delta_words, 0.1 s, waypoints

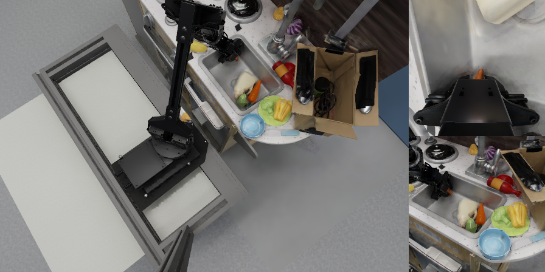R 111 672 469, 49 83 27, -71 56 -43, 20. Camera 691, 0 97 23, 100 0 0

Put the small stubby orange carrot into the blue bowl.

R up 2 away 1 cw 1 close 7
